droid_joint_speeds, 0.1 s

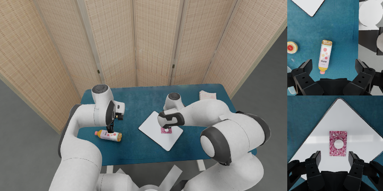R joints 15 3 2 -147 -1 149 65, 431 -119 109, 0 -1 -100, -100 3 0, 56. L joints 0 -41 0 -154 -1 112 46, 327 246 306, 0 -1 -100, -100 2 0, 85. Camera -97 76 1112, 62 -2 -78, -3 -100 0

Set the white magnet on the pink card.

[0.00, 0.00, 0.00, 0.00, 0.00, 0.01, 0.00, 0.34, 0.00, 0.00, 0.00, 0.00, 0.00, 0.00, 0.00, 0.00]
